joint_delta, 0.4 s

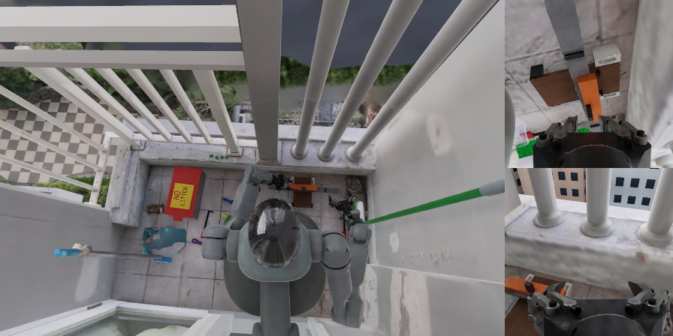R joints -107 77 57 114 9 -15 -34, 302 -345 233, 78 21 -59, 26 -97 0, 97. L joints 56 -90 -15 -82 -136 6 -76, 348 -105 152, -5 -73 -68, 97 -19 13, 31. Camera -11 6 1834, 26 7 -96, 4 -100 -7

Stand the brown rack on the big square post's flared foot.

L492520515566404503556499
